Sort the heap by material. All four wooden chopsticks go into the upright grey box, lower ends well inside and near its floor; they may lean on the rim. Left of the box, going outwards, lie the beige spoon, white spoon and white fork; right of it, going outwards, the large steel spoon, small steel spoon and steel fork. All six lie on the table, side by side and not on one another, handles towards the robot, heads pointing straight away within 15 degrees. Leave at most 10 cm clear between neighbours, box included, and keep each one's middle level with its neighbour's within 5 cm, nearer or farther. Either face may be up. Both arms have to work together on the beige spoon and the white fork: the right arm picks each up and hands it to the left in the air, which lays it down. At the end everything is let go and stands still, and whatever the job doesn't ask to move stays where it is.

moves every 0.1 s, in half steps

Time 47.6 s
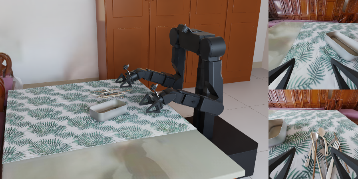C520 R471670751413537467465500594100e577681801 L510669645411534469467498594099e624681673

R497502514502510490460
R492500527502522477460
R489490530500526477460 L500502504
R486474527496526482460
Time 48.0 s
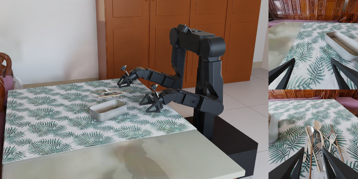C520 R471674756418553480477502597042e575682797 L510669645411534469467498594099e624681673

R486476533499528480472
R488482534499528480487
R485482529497528480500
R488488534498528478500e451494478
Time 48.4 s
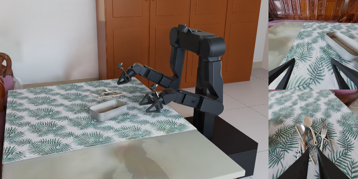C520 R471673763426567496497503600020e568682790 L510669645411534469467498594099e624681673

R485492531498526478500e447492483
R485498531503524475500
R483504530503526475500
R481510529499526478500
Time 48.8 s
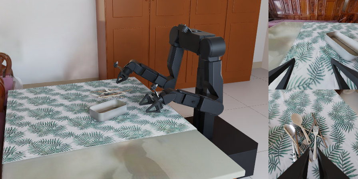C520 R469673769437577509513499599020e560681786 L510669645411534469467498594099e624681673

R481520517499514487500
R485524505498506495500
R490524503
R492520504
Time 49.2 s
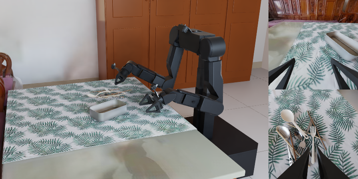C520 R466677771442580514519497598020e558680785 L510669645411534469467498594099e624681673

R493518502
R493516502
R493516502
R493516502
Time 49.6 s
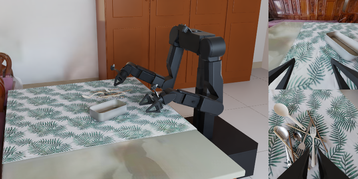C520 R465679772441580514519498598020e558680785 L510669645411534469467498594099e624681673

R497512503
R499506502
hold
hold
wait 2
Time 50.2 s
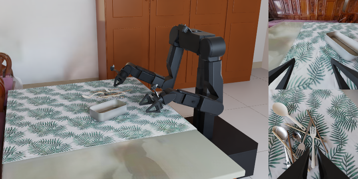C520 R465680772442580513520498598020e558680785 L510669645411534469467498594099e624681673

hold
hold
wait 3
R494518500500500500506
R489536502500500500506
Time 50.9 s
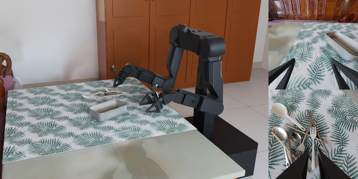C520 R464681772441580513520499598023e558680785 L510669645411534469467498594099e624681673

R488548504
R490552505
R493546506
R496542505
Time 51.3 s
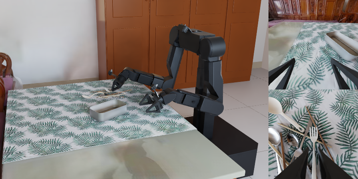C520 R460689772441580512520499598026e558680785 L510669645411534469467498594099e624681673

R496530505
R499520504
R500510504e496498516
R500504504e496498516
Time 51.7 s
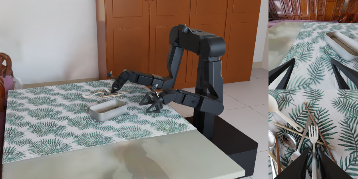C520 R460692772442581512521501598026e558680785 L510669645411534469467498594099e624681673

hold
R501502503
R501502503503498499475
R501502503503498499475
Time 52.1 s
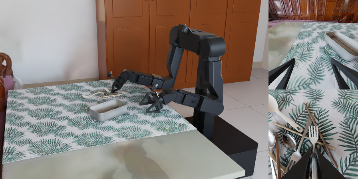C520 R460692773442581512521500598010e558680786 L510669645411534469467498594099e624681673

R501502503502500501488
R502502501502500501495
R503504499501500498495
R503502499501500498495
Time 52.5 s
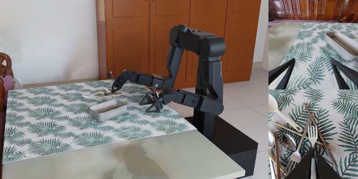C520 R460692773442581512520500598007e558680787 L510669645411534469467498594099e624681673

R502484501
R503468499
R502442501
R499416504500500506495
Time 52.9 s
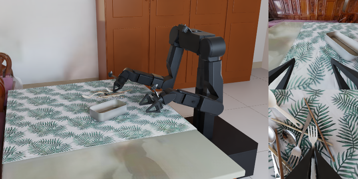C520 R463692772447584512520499598007e558680787 L510669645411534469467498594099e624681673

R496394505500500511495
R494384504500502513495
R491414501499502515495
R489450500500500513495
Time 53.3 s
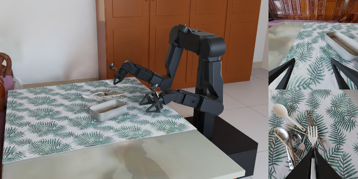C520 R464677773445583512520499598007e554679787 L510669645411534469467498594099e624681673

R493476502500500506495
R492480504
R493480502
R494480504
R495482502
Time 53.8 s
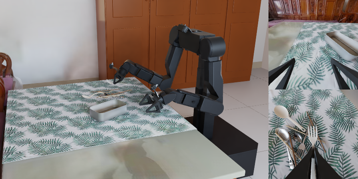C520 R464676773444582512520499598007e554679787 L510669645411534469467498594099e624681673

R493486502
R496492500
hold
hold
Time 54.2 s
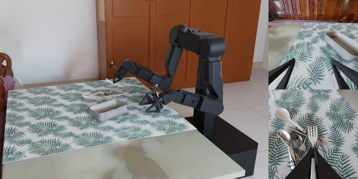C520 R463675773443581512520500598007e553678787 L510669645411534469467498594099e624681673

hold
R498500499e498500499
R496498492497498501495e498500499
R491496484494494504495e496498500
R487496472489490507495e493498502
R484496462487488506495e490496505
R481492453485484507495e487496506
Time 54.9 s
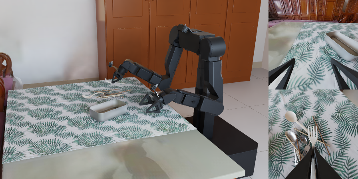C520 R460673767438579502513508599007e552678788 L510669645411534469467498594099e624681673

R478490445481482510495e485494505
R478492443479482510495e486494508
R481494436478480509495e485494507
R481490431476480508495e482492508
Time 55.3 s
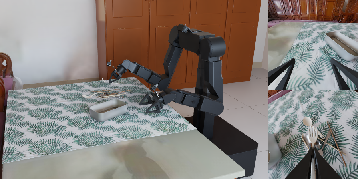C520 R456668755432571481499525597007e549677789 L510669645411534469467498594099e624681673

R484490428474480507495e480492508
R485486426472480507495e479490510
R489486426468480505495e479490511
R493482425466480505495e479490511
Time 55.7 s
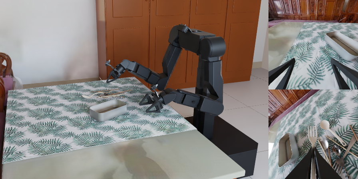C520 R453664742431560458485544589007e545675791 L510669645411534469467498594099e624681673

R497482427467482503495e479490510
R501480428466482500495e478488509
R503480429465482498495e477488511
R504480437465486496495e477488511
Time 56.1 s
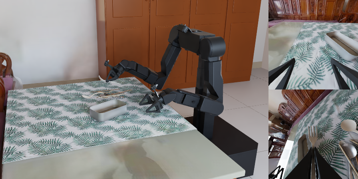C520 R453655726437540433472568568007e541673793 L510669645411534469467498594099e624681673

R504482442467488492495e477486511
R508484443467488490495e477486511
R509484448468490488495e479486511
R508488454469492485495e479486511
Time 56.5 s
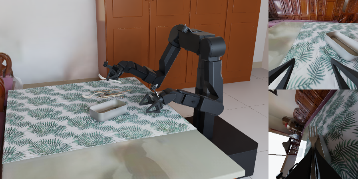C520 R455649715445524420472585545007e537670795 L510669645411534469467498594099e624681673

R509490459470492483495e481486510
R507494464473494481495e481486510
R505498468474494478495e481488510
R507502470477494477495e481486510
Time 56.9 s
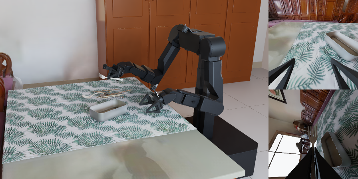C520 R457644708450511414482596523007e533668797 L510669645411534469467498594099e624681673

R505502474479498477495e484488509
R504508478483498477495e484488509
R503510480485496477495e486488508
R502510482487498478495e487488506
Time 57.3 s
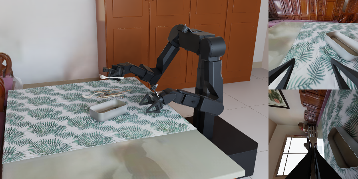C520 R459642704453505412496600508007e530666799 L510669645411534469467498594099e624681673

R501512485489500477495e489490507
R503516486490498479495e489492507
R502514488492498482495e492492505
R499518491495500483495e492494505
